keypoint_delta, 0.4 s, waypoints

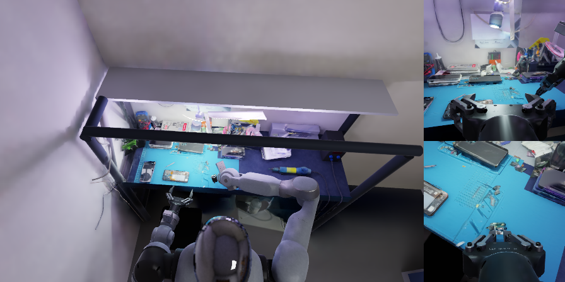R 25 1333 647, -21 87 45, 91 1 41, 15. L -152 1234 536, 23 24 94, 97 0 -24, 102. Camera 1361, 0 83 56, 100 0 0

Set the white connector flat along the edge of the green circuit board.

R493502501516499506488499494
